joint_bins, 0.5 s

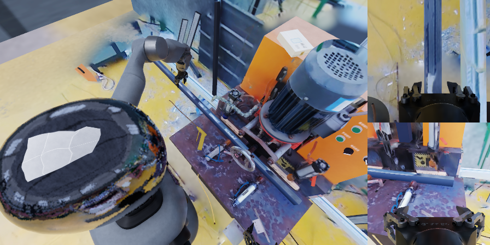R joints -121 72 70 136 21 -33 -37, 305 -326 168, 79 24 -57, 28 -96 -2, 102. L joints 151 44 -40 -45 128 17 -47, 501 619 21, 0 8 -100, 100 9 1, 57. Camera 52 -110 1016, 26 40 -88, 84 -54 0

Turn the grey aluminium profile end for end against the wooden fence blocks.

128 128 128 128 128 128 128 255 133 127 127 137 127 134 125 145
